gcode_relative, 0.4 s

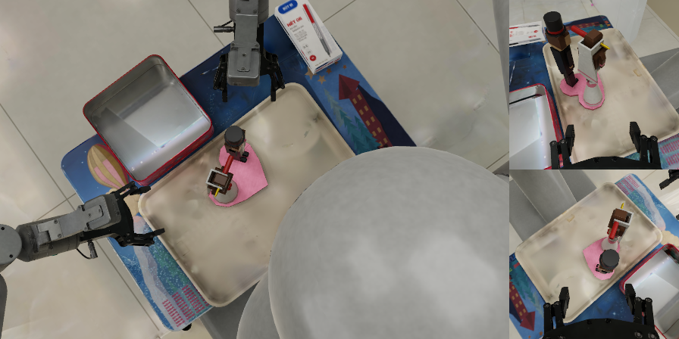R 340 -84 267, -48 35 -81, 58 82 1, 69. L 292 162 171, -23 -79 -57, -96 28 0, 70. Camera 107 74 1241, 13 -9 -99, -59 -81 0

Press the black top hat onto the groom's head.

T1 G91 G1 X6.7 Y-15.3 Z4.8 A1.1 B1.8 C-3.4 S70.4
T2 G91 G1 X-1.0 Y-0.9 Z-1.1 A0.0 B0.0 C0.0 S69.9
